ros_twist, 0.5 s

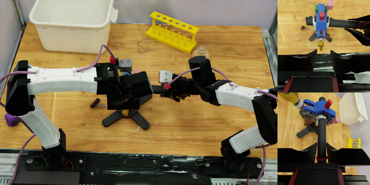R 239 -64 139, 31 85 -42, 86 -6 50, 32. L 128 64 195, 67 -8 -74, -1 -99 10, 51. Camera -668 0 1199, 64 2 -77, 3 -100 0

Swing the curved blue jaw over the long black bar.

right_twist: {linear: {x: 0.000, y: 0.000, z: 0.000}, angular: {x: 0.00, y: 0.00, z: 0.00}}
right_gripper: {position: 0.000}
left_twist: {linear: {x: 0.008, y: -0.004, z: -0.018}, angular: {x: -0.01, y: -0.03, z: -0.01}}
left_gripper: {position: 0.052}
